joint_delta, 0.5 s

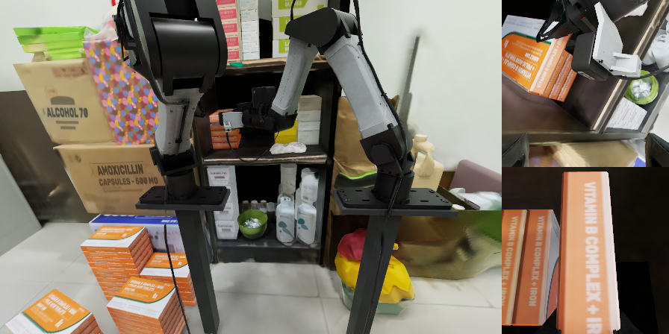R joints 47 122 54 66 -1 -90, 371 178 659, 67 75 -3, 2 2 100, 22. L joints 40 42 45 -65 45 95, 197 241 726, 71 -32 -63, -69 -50 -52, 75. Camera -409 2 788, 91 14 -39, 12 -99 -6

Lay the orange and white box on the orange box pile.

R499500503500504500496 L500500500500500500501
